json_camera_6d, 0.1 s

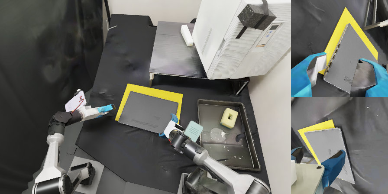R 115 152 927, -1 4 100, -47 88 -3, 105. L -200 72 972, 50 -17 85, 70 -51 -51, 49. Camera 969, 1 -53 -85
{"right": {"position": [0.115, 0.152, 0.927], "rotation": [0.880, 0.474, -0.010, -0.474, 0.880, -0.035], "gripper": 0.105}, "left": {"position": [-0.200, 0.072, 0.972], "rotation": [-0.518, -0.844, 0.137, 0.695, -0.509, -0.507], "gripper": 0.049}}

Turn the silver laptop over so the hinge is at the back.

{"right": {"position": [0.072, 0.150, 0.931], "rotation": [0.938, 0.346, 0.003, -0.346, 0.938, 0.033], "gripper": 0.106}, "left": {"position": [-0.190, 0.091, 0.974], "rotation": [-0.544, -0.780, 0.311, 0.596, -0.619, -0.511], "gripper": 0.049}}
